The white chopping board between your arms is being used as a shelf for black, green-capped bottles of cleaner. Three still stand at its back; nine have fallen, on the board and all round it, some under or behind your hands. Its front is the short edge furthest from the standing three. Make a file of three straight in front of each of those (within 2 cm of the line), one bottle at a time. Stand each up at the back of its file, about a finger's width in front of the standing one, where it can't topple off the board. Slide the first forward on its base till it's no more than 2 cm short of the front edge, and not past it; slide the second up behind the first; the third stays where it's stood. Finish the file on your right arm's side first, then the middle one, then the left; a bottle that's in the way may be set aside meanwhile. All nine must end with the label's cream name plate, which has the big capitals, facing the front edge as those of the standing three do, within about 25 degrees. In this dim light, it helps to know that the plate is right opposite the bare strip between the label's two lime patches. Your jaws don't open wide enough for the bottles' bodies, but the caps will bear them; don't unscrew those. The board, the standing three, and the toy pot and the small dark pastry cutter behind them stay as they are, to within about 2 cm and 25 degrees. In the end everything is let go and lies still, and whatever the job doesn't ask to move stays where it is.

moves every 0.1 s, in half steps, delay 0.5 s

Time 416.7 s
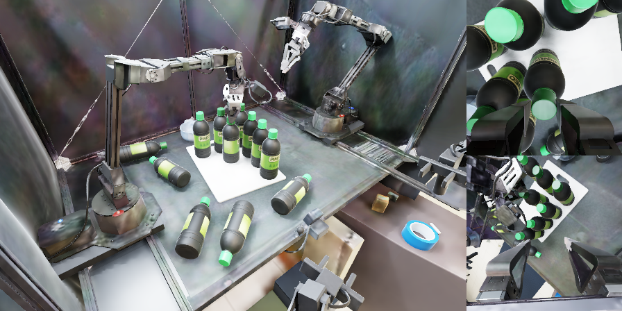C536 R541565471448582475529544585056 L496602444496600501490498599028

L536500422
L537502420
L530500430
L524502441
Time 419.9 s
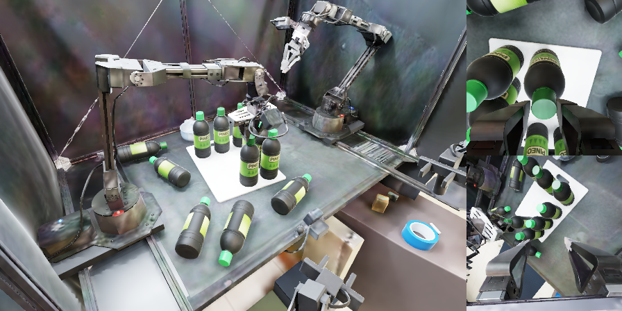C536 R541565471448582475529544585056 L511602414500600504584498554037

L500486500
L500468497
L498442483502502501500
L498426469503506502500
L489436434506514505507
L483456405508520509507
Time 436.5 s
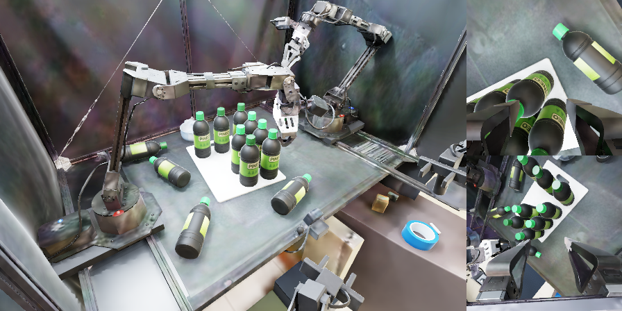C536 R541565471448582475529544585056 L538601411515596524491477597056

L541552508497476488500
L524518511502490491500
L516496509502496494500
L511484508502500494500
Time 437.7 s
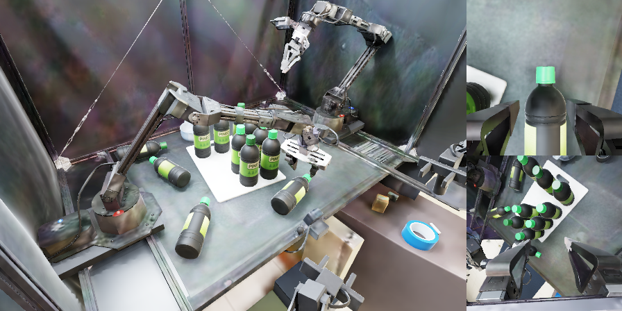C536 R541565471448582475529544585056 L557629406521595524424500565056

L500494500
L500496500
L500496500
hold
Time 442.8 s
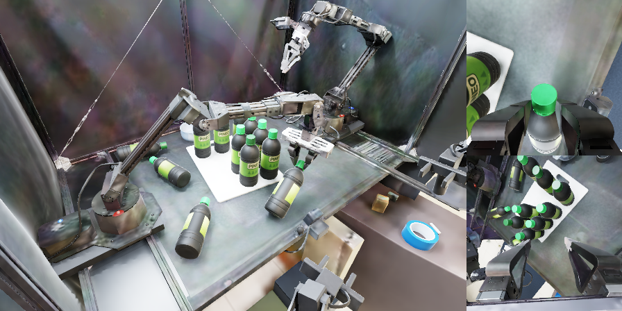C536 R541565471448582475529544585056 L550618401499600501424499565029

L463448440488502506490
L474430458496502502490
L470406480506516492490
L467386498513526480490
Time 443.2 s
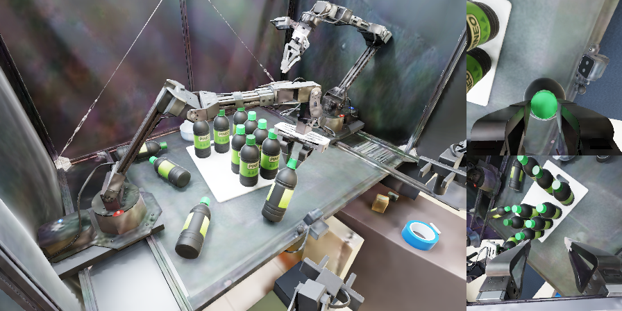C536 R541565471448582475529544585056 L539608387489599487424500565029

L447392511514542475490
L428414516514552478490
L415438524510558483490
L409454532506558485490
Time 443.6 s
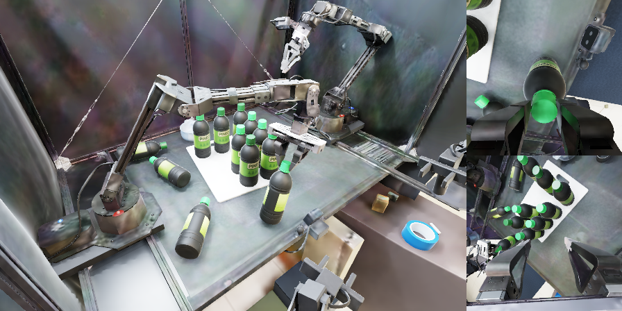C536 R541565471448582475529544585056 L533602381484597484426499567028

L406472542501556488490
L403482547499552492490
L406492549496550495490
L409498552496550499490
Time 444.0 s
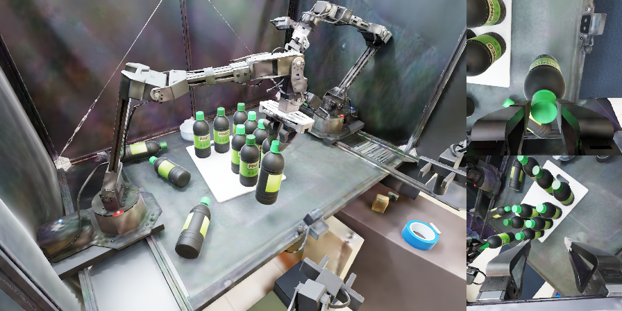C536 R541565471448582475529544585056 L523587385494600495451502587028

L416504559497550498490
L421508566497548498490
L432512574500548497490
L440514580501550498490
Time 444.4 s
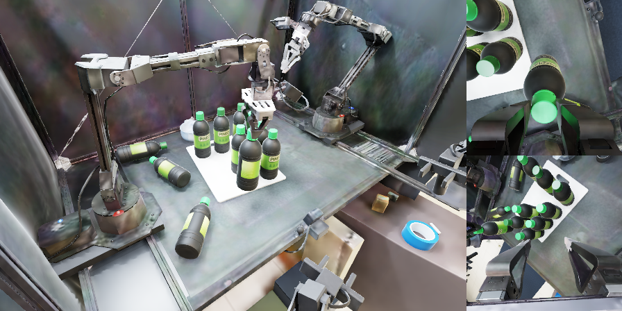C536 R541565471448582475529544585056 L508584392498600496482503598028

L452518584502552501490
L461522586502554504490
L473526582500554507490
L487530580497554508490
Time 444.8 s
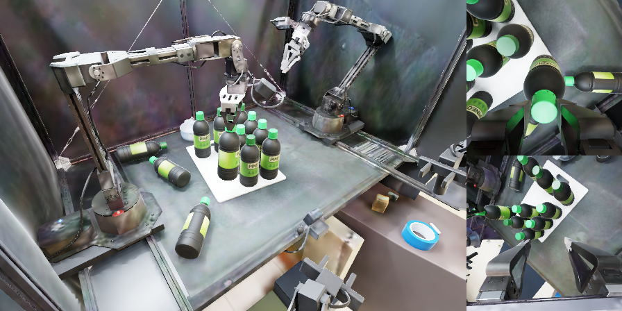C536 R541565471448582475529544585056 L494585405498600496515504599028

L501522563496542505490
L508514546497532500490
L510506523497518500490
L511500508498506499490
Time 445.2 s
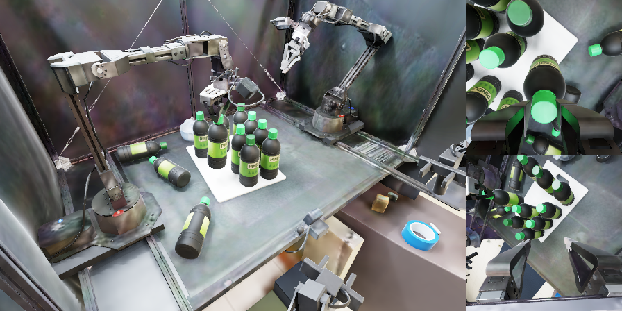C536 R541565471448582475529544585056 L484589422495600499553503585028

L507498500
L507498498
L507498498
L507496498
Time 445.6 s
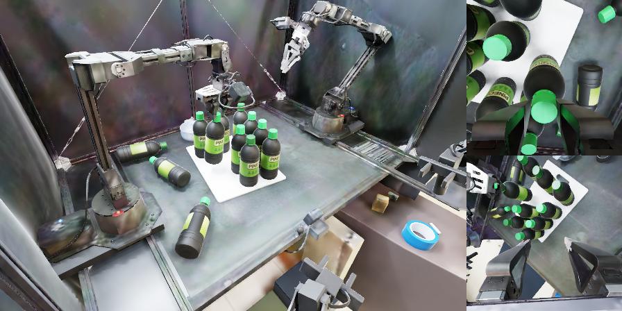C536 R541565471448582475529544585056 L483592431493600499569506572028

L506498499
L504498498
hold
hold
hold
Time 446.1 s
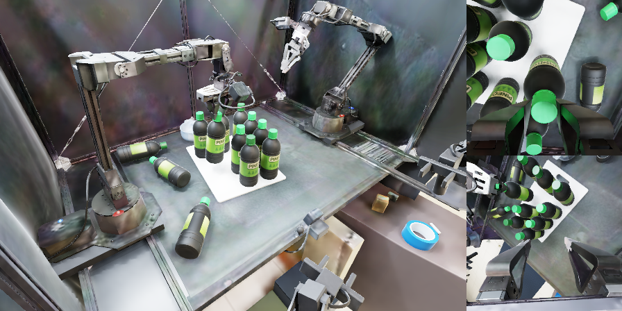C536 R541565471448582475529544585056 L484592432493600499570505571028

L507506520501512496490
L509512544502522491490
L521522566502534491490
L528528576502538491490
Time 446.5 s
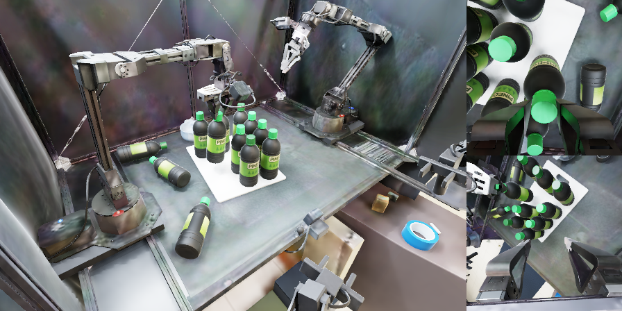C536 R541565471448582475529544585056 L484592432494600498570506571028

L541538563499538492490
L550546547497536490490
L540544527499524492490
L520536513499510494490
L506520505
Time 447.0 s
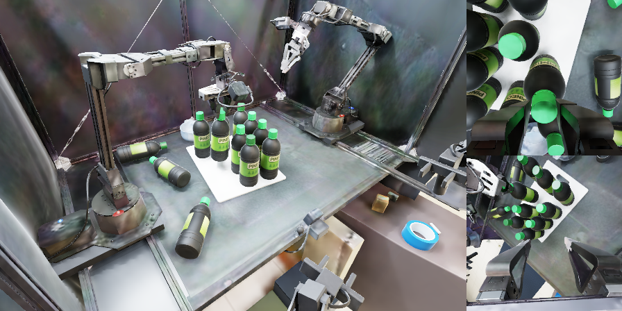C536 R541565471448582475529544585056 L487595439497600499581503558028

L501510498
L495506496
L495504496
L495506496
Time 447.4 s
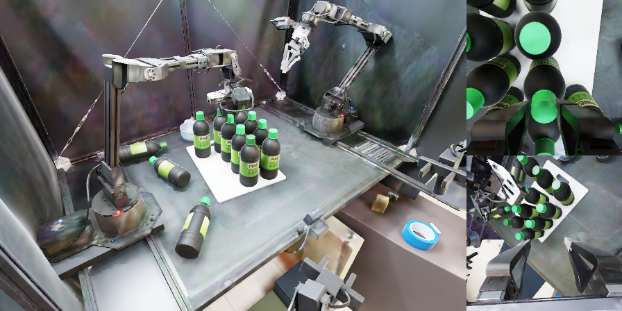C536 R541565471448582475529544585056 L494602447502600498591499542028

L495504496
L495504496
L495502496
L497502498
hold
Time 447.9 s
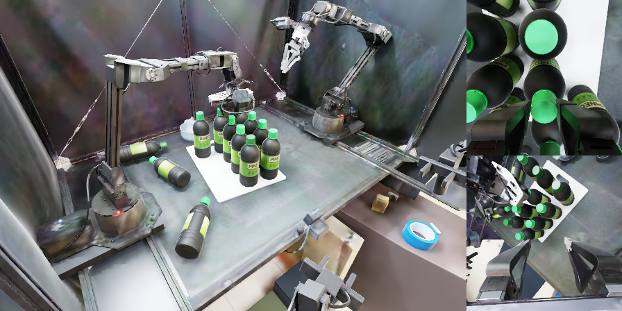C536 R541565471448582475529544585056 L495604447503600499591498542028

hold
hold
hold
hold
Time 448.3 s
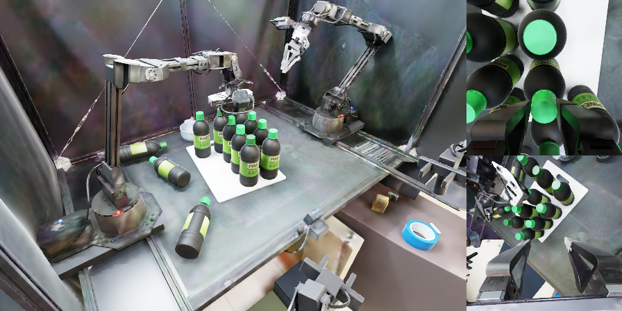C536 R541565471448582475529544585056 L495604447503600499591498541028

hold
L499500502502500501518
L500500500500500500518
L500500500500500500515
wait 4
L502480501
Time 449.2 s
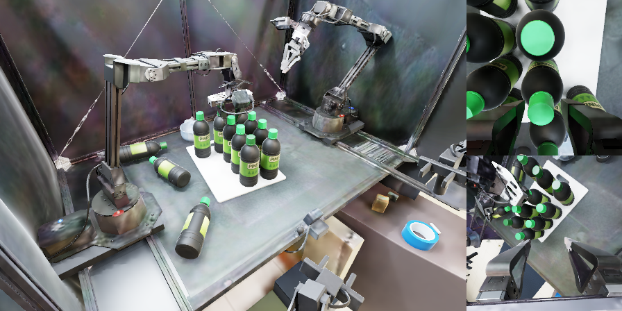C536 R541565471448582475529544585056 L494604447502600498591499541044

L499458502
L495432486498506499500
L492418471497512498500
L478438436492522497507
L469464404487530498507
L463508375481538496509
